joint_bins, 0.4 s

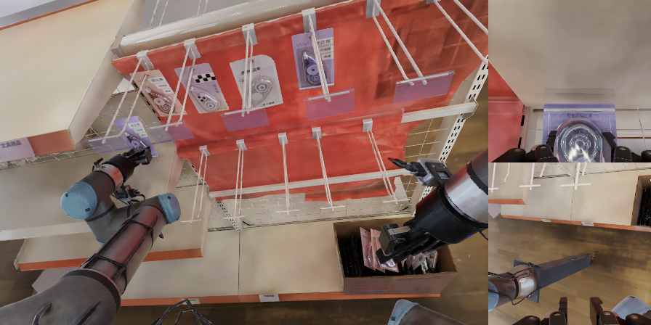R joints 63 -134 113 -48 -67 140, 177 -123 912, -11 49 -86, 11 -86 -51, 26. L joints 103 -86 125 -189 -101 8, 577 515 863, 87 0 -49, 1 100 2, 50. Camera -1 -4 1478, 59 21 -78, 1 -97 -26

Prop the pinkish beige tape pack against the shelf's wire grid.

128 128 128 128 128 128 77 128 128 128 128 128 128 78
